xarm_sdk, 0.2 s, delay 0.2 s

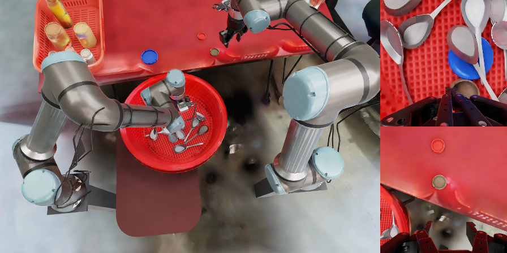R 573 -248 165, 0 -1 -100, 43 -91 1, 58. L 399 18 -117, 0 3 -100, -30 95 2, 3. Camera -151 -7 1116, 34 -2 -94, -9 -100 -1
right.set_servo_cartesian([572.5, -248.4, 164.6, 179.7, 0.4, 25.2])
right.set_gripper_position(565)
left.set_servo_cartesian([399.0, 17.6, -116.9, 178.6, 0.3, -162.3])
left.set_gripper_position(33)

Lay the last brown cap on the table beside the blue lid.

right.set_servo_cartesian([572.6, -248.6, 164.6, 179.7, 0.4, 25.1])
right.set_gripper_position(568)
left.set_servo_cartesian([399.2, 17.7, -86.7, 178.8, 0.5, -163.3])
left.set_gripper_position(2)
